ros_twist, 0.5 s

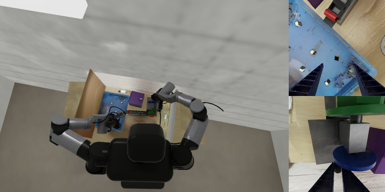R 433 -112 89, 0 16 -99, 2 99 16, 17. L 251 205 70, 24 -23 -94, -82 -57 -8, 69. Camera 66 -12 1362, 30 0 -95, 2 -100 1

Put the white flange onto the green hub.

right_twist: {linear: {x: 0.000, y: 0.000, z: 0.000}, angular: {x: 0.00, y: 0.00, z: 0.00}}
right_gripper: {position: 0.000}
left_twist: {linear: {x: -0.087, y: -0.069, z: 0.004}, angular: {x: -0.45, y: -0.49, z: 0.26}}
left_gripper: {position: 0.103}
